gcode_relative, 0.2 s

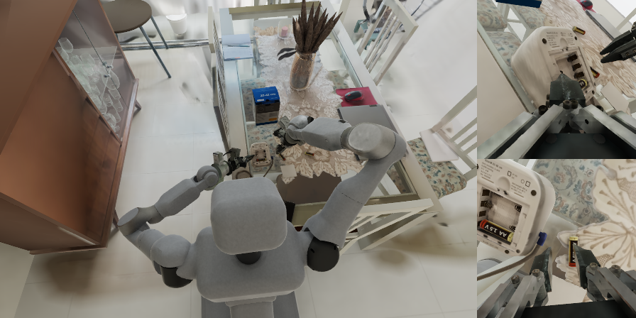R 535 -225 67, 26 13 -96, 54 -84 3, 28. L 532 -91 58, 54 -76 -38, -59 -65 47, 0. Camera -155 23 1143, 53 -3 -85, -9 -100 -3

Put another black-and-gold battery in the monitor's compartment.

T1 G91 G1 X5.7 Y-9.2 Z-7.6 A0.9 B1.6 C-5.5 S30.3
